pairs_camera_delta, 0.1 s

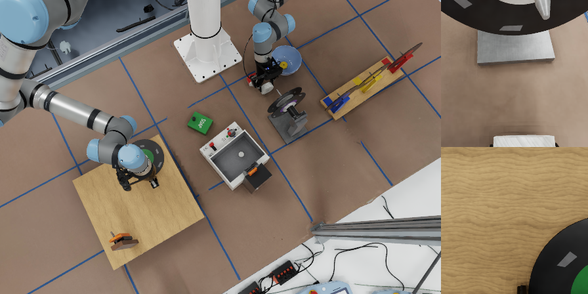R -281 127 1345, 2 28 96, -50 -83 25, 0. L 217 -285 1532, 17 57 80, -90 43 -11, 61. Camera 1445, 0 -26 -97

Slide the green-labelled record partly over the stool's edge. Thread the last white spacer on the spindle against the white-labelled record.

R: position x=-14 y=-27 z=+6 rotation rx=+0.0 ry=+0.0 rz=-0.1 | L: position x=+0 y=+0 z=+0 grip=-40
